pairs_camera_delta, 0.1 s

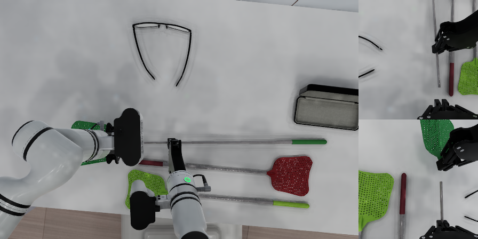R -18 57 803, -15 -50 86, 6 -87 -49, 4. L -136 55 783, 16 5 99, 1 100 -6, 8. Camera 860, -2 5 -100

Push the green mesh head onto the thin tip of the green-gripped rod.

R: position x=+0 y=+0 z=+0 rotation rx=-0.1 ry=+0.0 rz=+0.1 grip=-4 | L: position x=+9 y=+1 z=+1 rotation rx=-0.2 ry=+0.0 rz=+0.2 grip=-8
